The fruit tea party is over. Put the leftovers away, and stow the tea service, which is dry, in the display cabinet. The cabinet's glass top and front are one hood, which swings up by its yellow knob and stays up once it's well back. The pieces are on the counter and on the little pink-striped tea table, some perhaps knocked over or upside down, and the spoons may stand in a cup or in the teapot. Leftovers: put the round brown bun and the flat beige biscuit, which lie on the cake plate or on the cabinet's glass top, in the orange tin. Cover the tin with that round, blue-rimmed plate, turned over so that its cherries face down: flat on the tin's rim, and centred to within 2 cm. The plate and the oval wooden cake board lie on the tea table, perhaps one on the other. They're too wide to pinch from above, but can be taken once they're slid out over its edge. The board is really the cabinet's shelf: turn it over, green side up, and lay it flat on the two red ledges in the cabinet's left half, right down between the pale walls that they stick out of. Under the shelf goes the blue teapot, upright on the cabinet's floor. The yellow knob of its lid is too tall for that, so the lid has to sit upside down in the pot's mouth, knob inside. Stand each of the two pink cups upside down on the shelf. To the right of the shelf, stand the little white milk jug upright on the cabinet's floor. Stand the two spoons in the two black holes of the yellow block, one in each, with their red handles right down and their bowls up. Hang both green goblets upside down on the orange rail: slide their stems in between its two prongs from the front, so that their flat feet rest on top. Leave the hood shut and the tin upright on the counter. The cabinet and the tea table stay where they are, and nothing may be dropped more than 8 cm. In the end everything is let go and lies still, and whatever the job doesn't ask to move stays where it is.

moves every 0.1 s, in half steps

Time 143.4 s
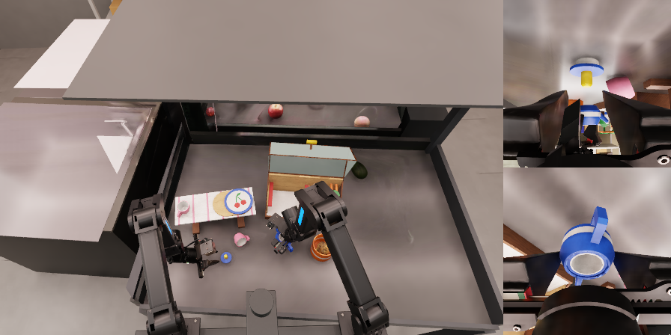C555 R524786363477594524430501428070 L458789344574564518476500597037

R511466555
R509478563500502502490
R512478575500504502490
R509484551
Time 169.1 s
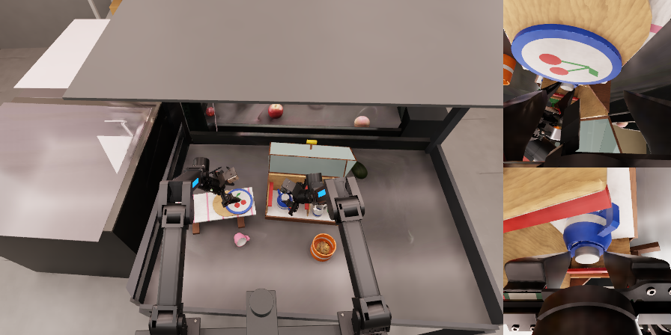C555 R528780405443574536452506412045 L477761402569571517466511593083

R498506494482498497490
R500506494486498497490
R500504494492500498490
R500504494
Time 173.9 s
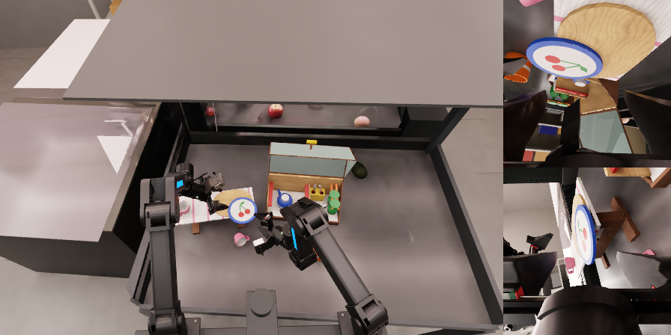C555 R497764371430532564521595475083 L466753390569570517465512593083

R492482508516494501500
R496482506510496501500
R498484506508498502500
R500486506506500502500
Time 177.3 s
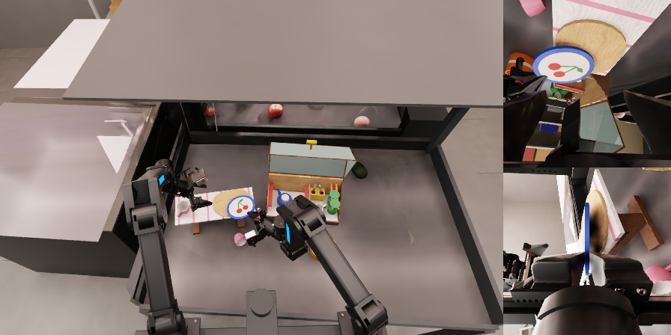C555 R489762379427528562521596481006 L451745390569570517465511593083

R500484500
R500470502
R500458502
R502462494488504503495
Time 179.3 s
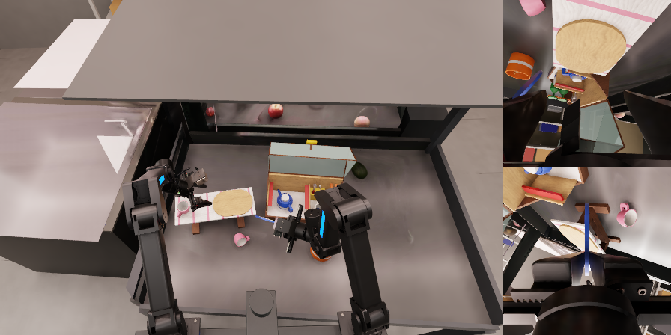C555 R518751362435558550469540414006 L451745390569570517465511593083

R548504470467516522495
R548506472467516522495
R549506475467516524495
R549506475469516524495
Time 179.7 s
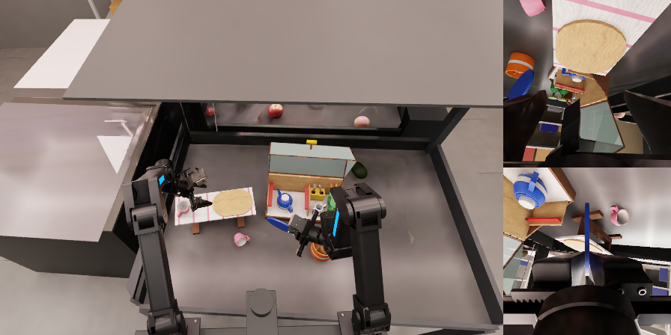C555 R529753358434559547453517413006 L451745390569570517465511593083

R550510471469516524495
R550512471469516526495
R550510473469516526495
R548510472470516528495
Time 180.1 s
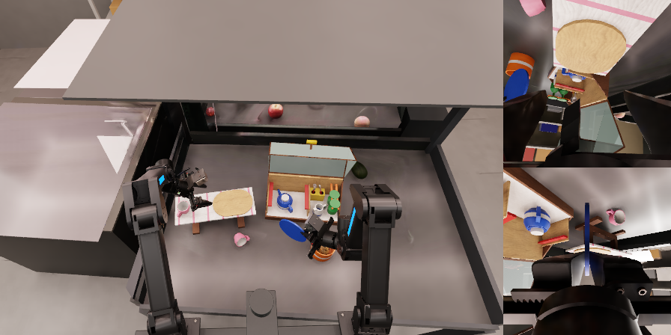C555 R540755355432558545440493420006 L451745390569570517465511593083

R546510472470516528495
R545510474470516528495
R543508476472516531495
R541510474472518531495
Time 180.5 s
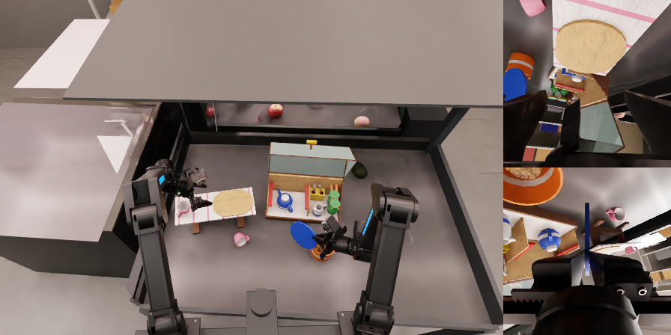C555 R550758351430556545433469433006 L451745390569570517465511593083

R539510474472518533495
R537508478472518533495
R537508478474518533495
R533506478476518535495
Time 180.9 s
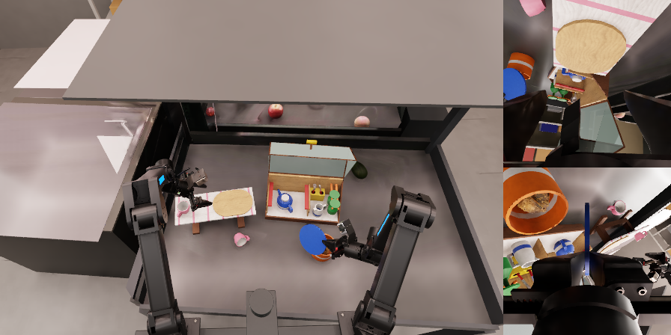C555 R560762348428552546431447451006 L451745390569570517465511593083

R531506480476518535495
R527504481478518535495
R525504483478518535495
R523502485480518537495
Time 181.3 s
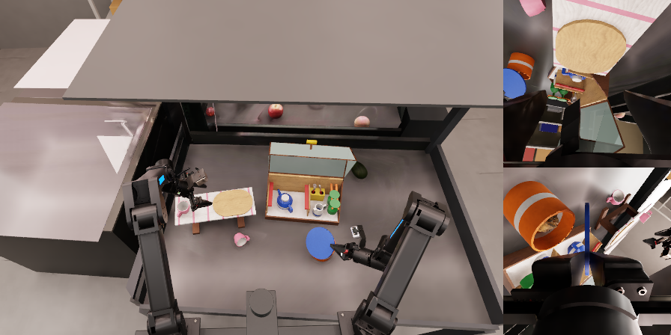C555 R567765346425546549437428470006 L451745390569570517465511593083

R523502487480520537495
R519500489480520537495
R517500489480520537495
R506494494491512526495
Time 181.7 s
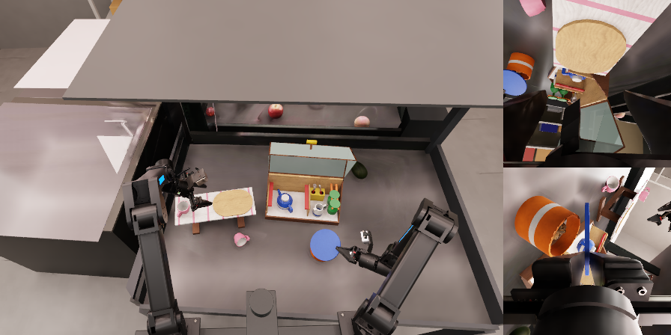C555 R572768345424539553448416488006 L451745390569570517465511593083

R504492494491514526495
R506494496490516530495
R506494496491514526495
R504494498491514526495
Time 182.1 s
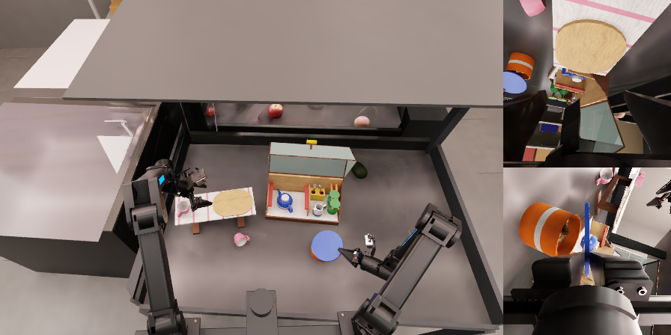C555 R574769344425534556458409499006 L451745390569570517465511593083

R504494500488516529495
R504494500491516528495
R502492500493516526495
R500494502493516528495
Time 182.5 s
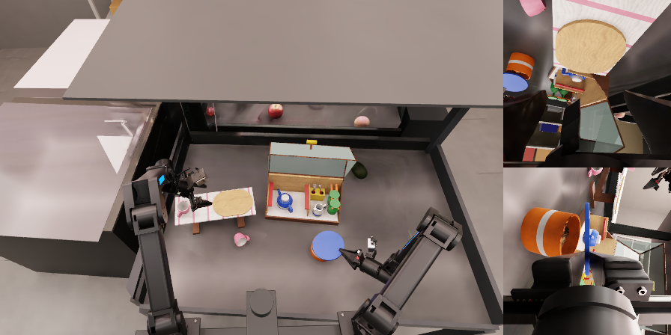C555 R575771344426529561471405510006 L451745390569570517465511593083

R500494502493516528495
R500492502495514526495
R500488502499510518495
R498488502501506512495
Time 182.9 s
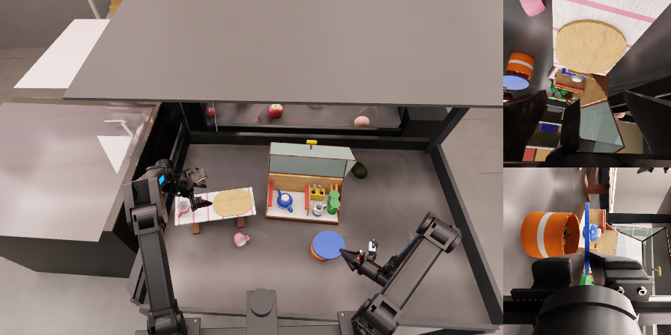C555 R576772344429525565482403517006 L451745390569570517465511593083

R498488500504502508495
R496488500504500506495
R496486498504500506495
R494486498504500506495
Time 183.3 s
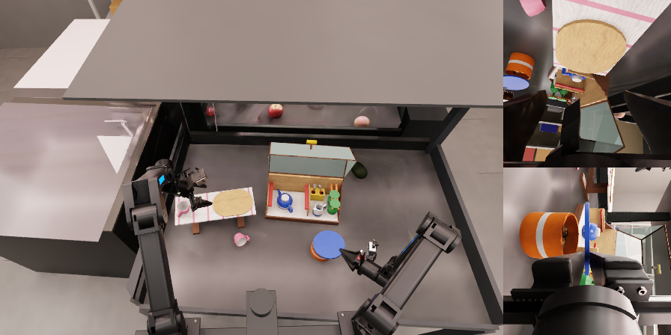C555 R576771344429523566484403517006 L451745390569570517465511593083

R496490500
R500494500
hold
hold
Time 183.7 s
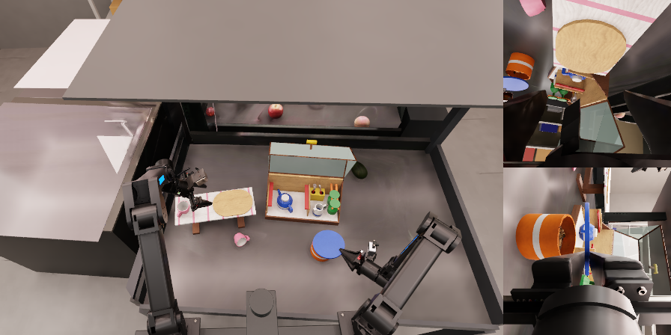C555 R576770344428522566485402516006 L451745390569570517465511593083

hold
hold
R498504504
R496508506
R496512508
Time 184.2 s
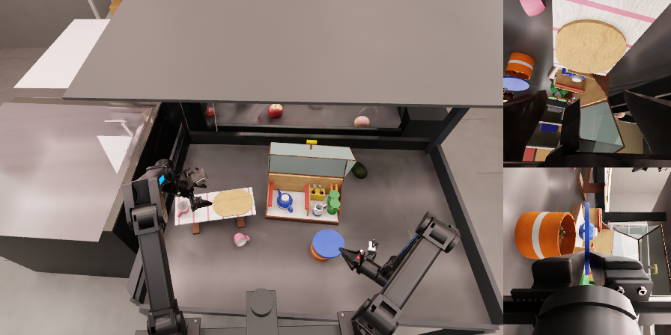C555 R575771345428522566484402515006 L451745390569570517465511593083

R498514506500498500495
R500514508
R500512508
R496514506
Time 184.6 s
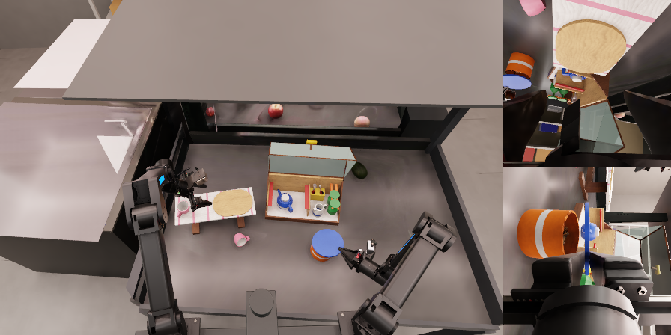C555 R576773347428522566484402514006 L451745390569570517465511593083

R496514506
R496516504
R498516502
R498516500
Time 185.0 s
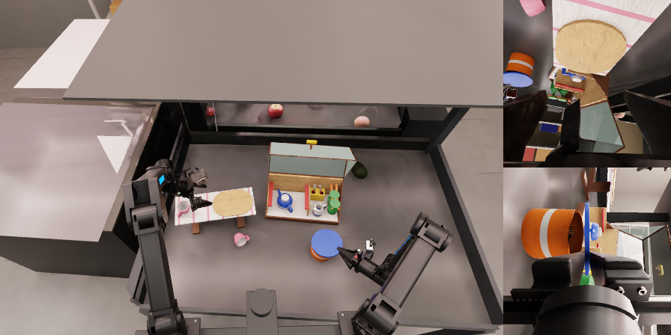C555 R575776347428522566484402514006 L451745390569570517465511593083

R498512500
R498508500
R498506500
R498504500
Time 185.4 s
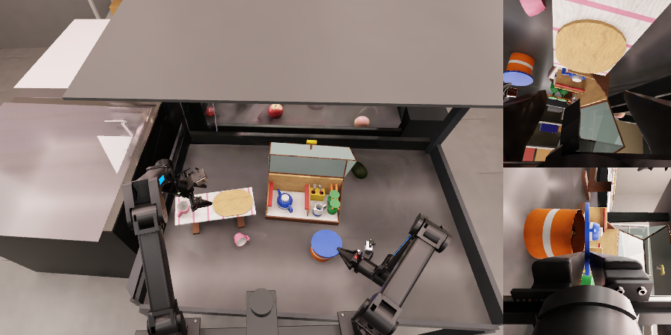C555 R575777347428521566484402514006 L451745390569570517465511593083

R498504498500500500540
R498504498500500500540
R498504500498500500540
R500504500498500498529
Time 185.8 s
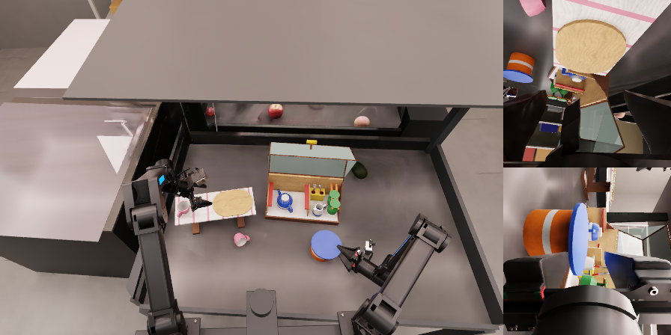C555 R575776347428520566485402514052 L451745390569570517465511593083

R500504500498500498515
R500504498498500498506
R500504498
R500504500
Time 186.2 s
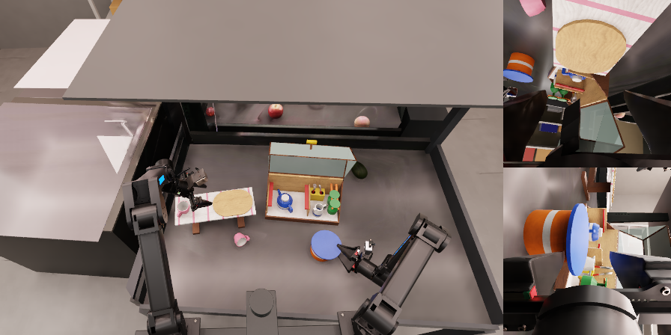C555 R575777347428521566485402514062 L451745390569570517465511593083

hold
hold
hold
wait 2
R504500496 L510508507
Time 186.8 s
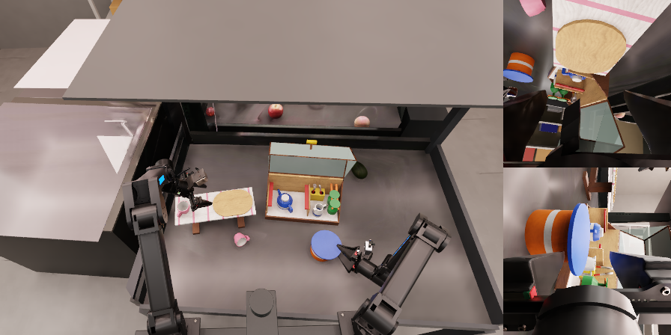C555 R575777347428522566484402515062 L451745390569570517465511593083

R508500494 L519516513
R513500491 L535532524
R513500489 L548542535
R509498490 L537532526
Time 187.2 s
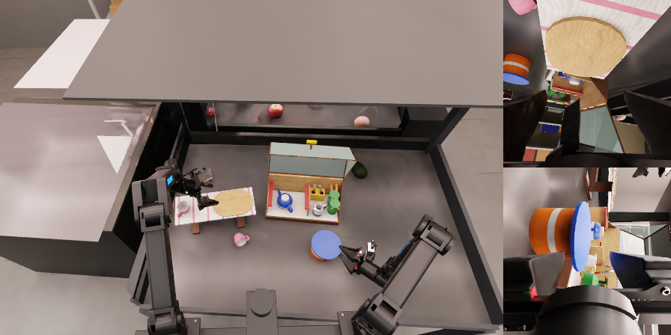C555 R577777346428522566484402515062 L458751394570570517467511594083

R507498490 L537532524
R511500489500502500500 L542538530
R513500487 L542544530
R513500483 L545542522
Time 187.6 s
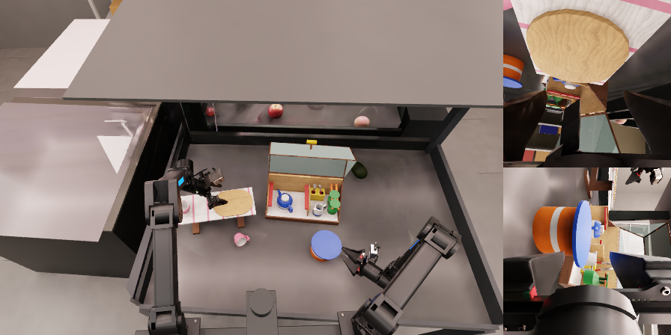C555 R579777344428522566484402515062 L466758398570570517466511594083

R511500483 L541534520
R507500484 L523522515
R505496488 L513514511
R505494488 L507512510
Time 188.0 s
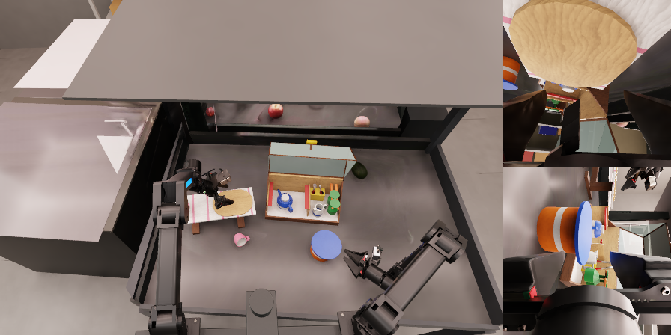C555 R581777342428522566484402515062 L471762400570570517466511593083

R505484490 L504510508
R502478492 L504506504
R502476494 L500504504
R502482496 L500504504
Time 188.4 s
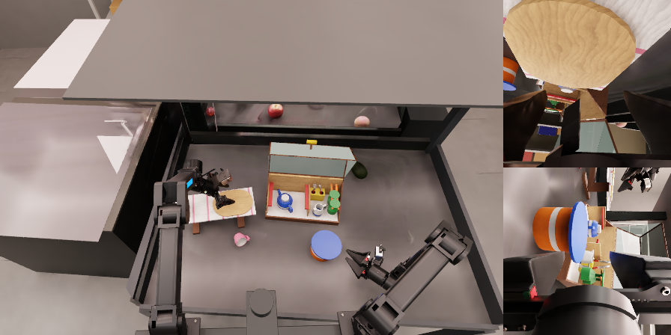C555 R582773341428522566484402515062 L471762401570570517466511593083

R500484496 L498504502
R500484496 L498504502
R502484496
R502484496
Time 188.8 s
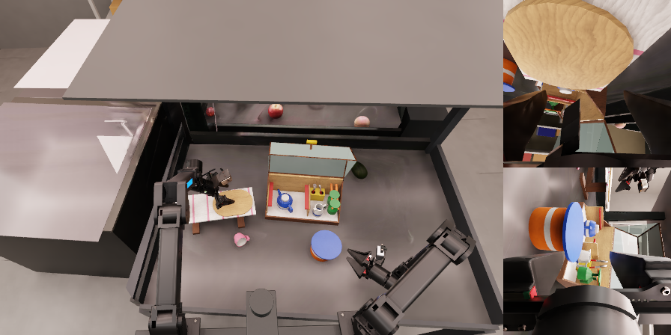C555 R582771341428522566484402515062 L471762401569570517466511593083

R500488496
R500492498
R500494498
R500496498
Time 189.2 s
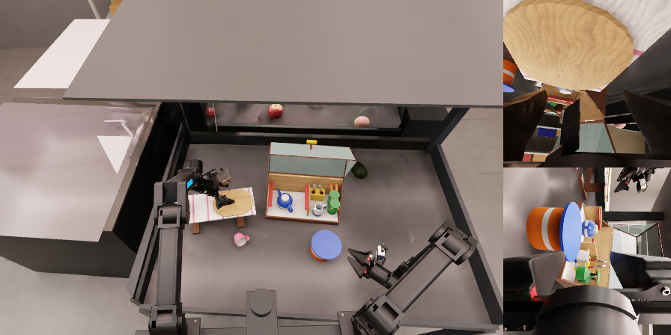C555 R583770340428522566484402515062 L471763401569570517466511593083

hold
hold
hold
hold
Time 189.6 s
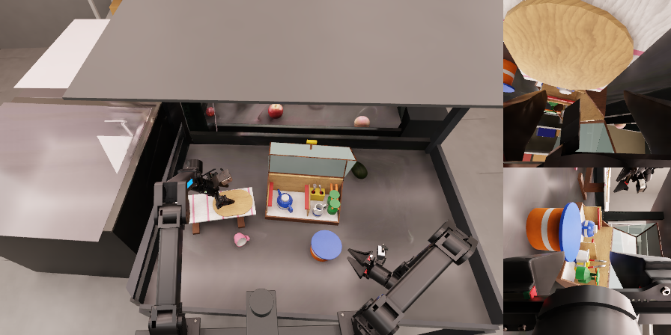C555 R582769340428522566484402515062 L471763401569570517466511593083

hold
hold
L498508500
L498516500
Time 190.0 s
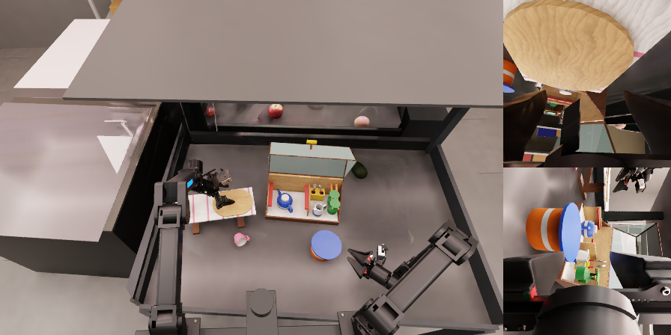C555 R582769340428521566484402515062 L471764401569571517466511593083

L496520500
L494518504
L494520506
L496522504
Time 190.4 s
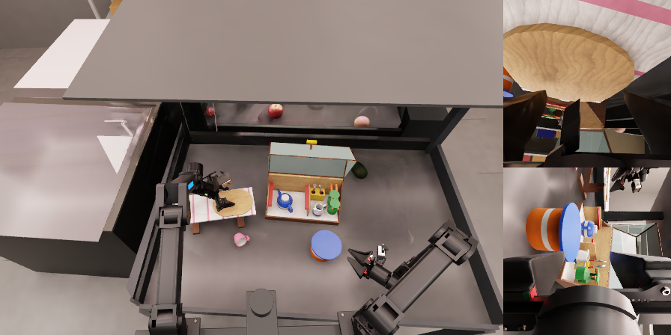C555 R582769340428521566485402515062 L471768400569571517465512593083

L504514494
L511502489
L513500477
L516498469
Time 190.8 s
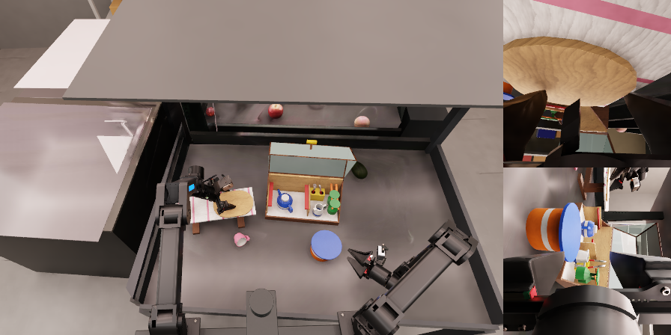C555 R582769340428521566485402515062 L472769398569570518465510593083

L516498465
L514498463
L514498463
L514498465
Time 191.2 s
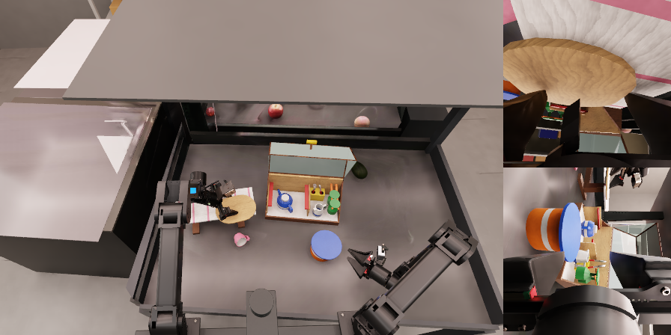C555 R582769340428521566485402515062 L475769391569570518466510593083

L512498471
L509498476
L503492490
L494484502
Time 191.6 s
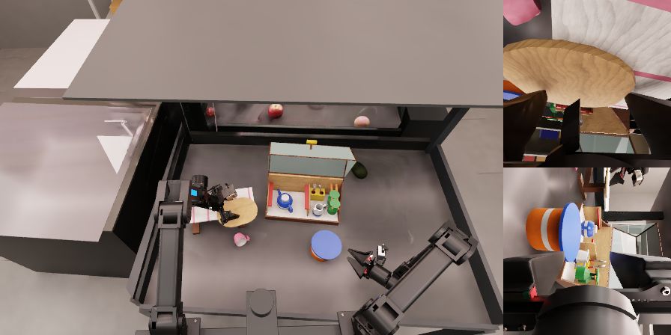C555 R582769340428521566485402515062 L476769388569570518466510593083

L494470502
L496456504
L498454504498494496500
L498460500494492492500
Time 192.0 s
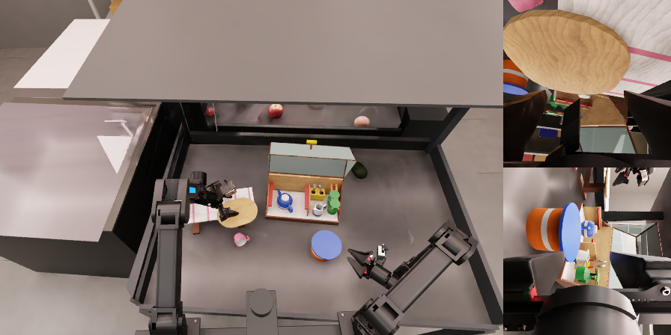C555 R582769340428521566485402515062 L475764388569570518464512593083

L500468494487486483500
L505468490481482477500
L507468486479478473500
L505466484479476473500
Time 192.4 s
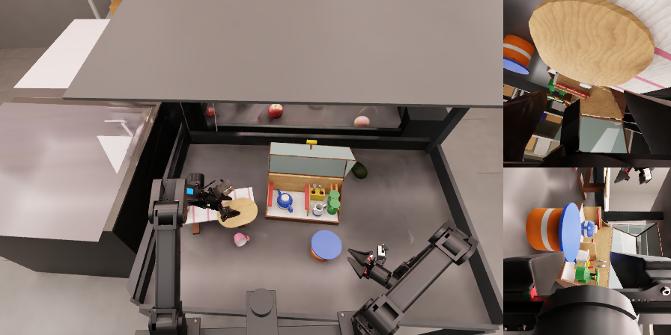C555 R582769340428521566485402515062 L477760385575564518456528585083

L505466480480474471500
L505466476480474471500
L505470474480476471494
L505470472480476471494
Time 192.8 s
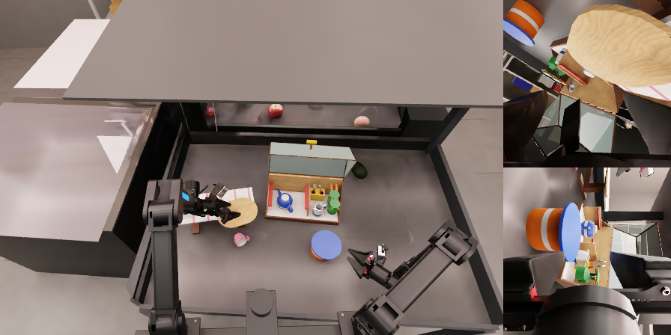C555 R582769340428521566484402515062 L477757379581554522449549571080

L504472470480474471500
L502472468480474471500
L500474470482474471500
L498476470482474471500
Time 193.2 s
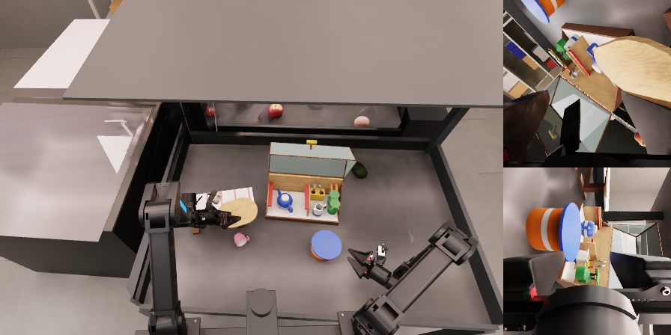C555 R582769340428521566484402515062 L478754371585544528448567552078

L493482472482474471500
L491484474482474471500
L487490477482474471500
L483496477480474471500
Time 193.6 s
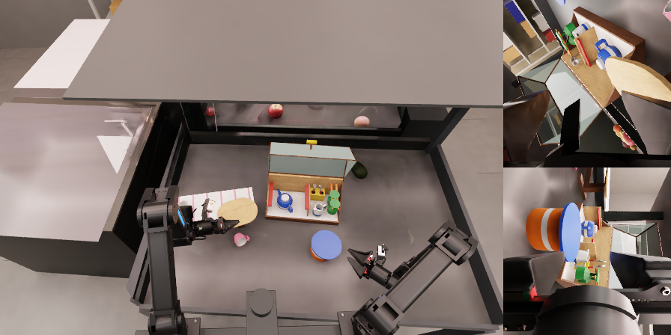C555 R582769340428521566484402515062 L476754365587533537454582533078

L479500483479474473500
L477502487481474473500
L470508494481474473500
L466512498479476473500
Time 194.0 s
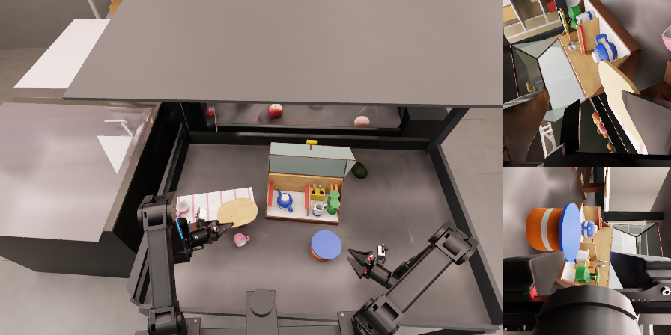C555 R582769340428521566484402515062 L472757362584526547465593512078

L460516508479476473500
L461516514483478475500
L471510512489484483500
L475506513493488488500
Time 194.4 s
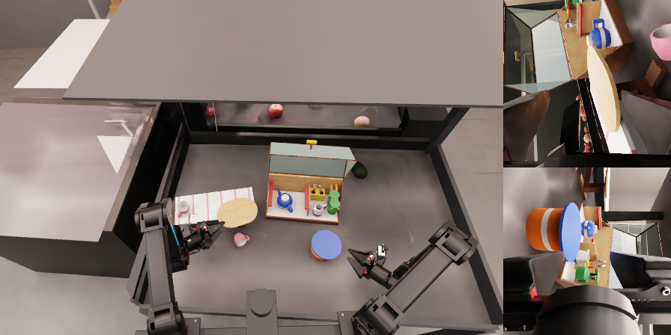C555 R582769340428521566484402515062 L465761363580520556478597497078

L479506515495490490500
L481506513496492492500
L483502511498494494500
L485502509498494496500
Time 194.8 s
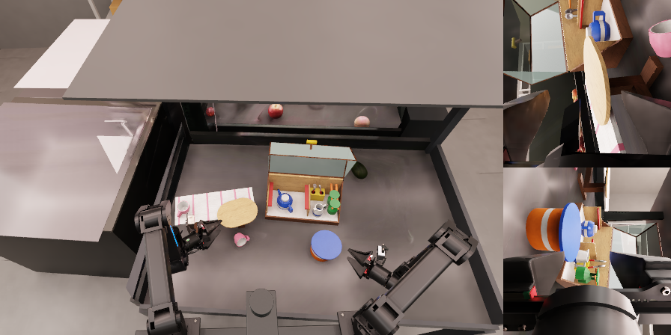C555 R582769340428521566484402515062 L463763365579518559483598491078

L488502507498494496500
L485502509498494496500
L485502509
L487500509500496498500
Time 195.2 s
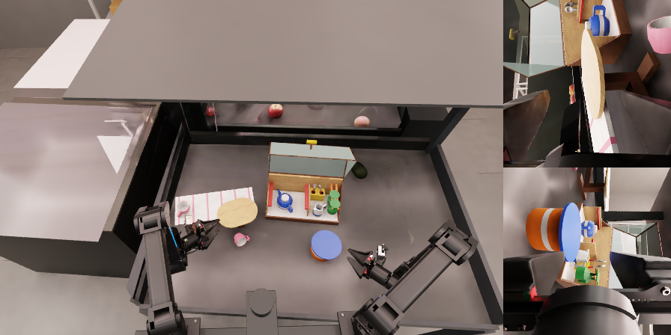C555 R582769340428521566484402515062 L461765367578518560487598488078

L492498506
L496496502
L498494502
L498494502
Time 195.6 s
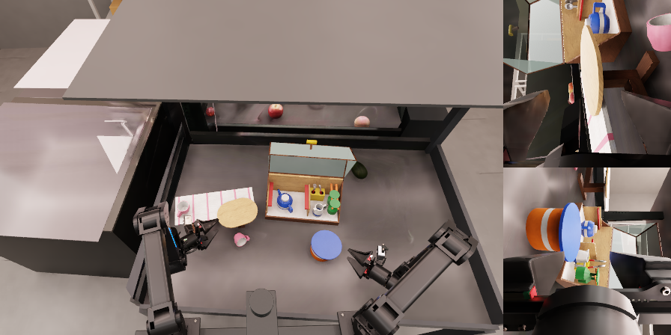C555 R582769340428521566484402515062 L460765367577518561487598487078

L498494502
L498494502
L498496500
L498496500
hold
